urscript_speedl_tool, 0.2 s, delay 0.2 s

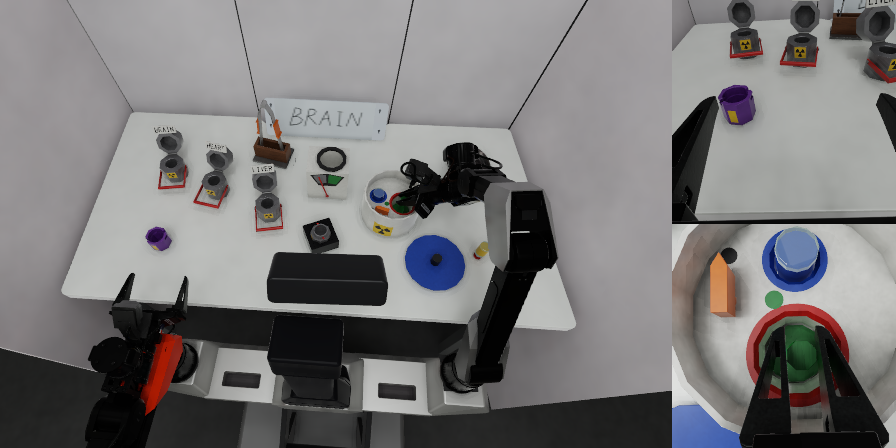R 194 808 511, -66 70 25, 35 -1 94, 16. L -355 762 263, 4 2 100, 100 4 -4, 103. Camera 899, 2 88 48, 100 -2 0

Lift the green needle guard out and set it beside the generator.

speedl(in_tool([0.098, 0.015, -0.098, 0.00, -0.02, 0.02]), a=5) # right
rq_move(255) # right
speedl(in_tool([0.000, 0.000, 0.000, 0.00, 0.00, 0.00]), a=5) # left
rq_move(0) # left
